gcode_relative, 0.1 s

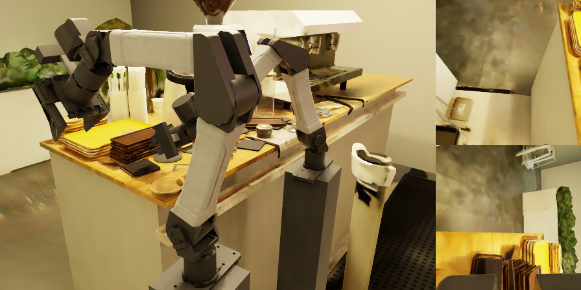R 371 45 103, 82 38 -43, 47 -4 88, 5. L 341 311 233, 77 0 -64, 0 -100 0, 74. Camera -338 736 481, 53 -77 -36, -82 -57 0

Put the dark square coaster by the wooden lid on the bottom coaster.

T1 G91 G1 X6.7 Y5.1 Z-1.3 A0.0 B0.3 C-1.6 S0.0
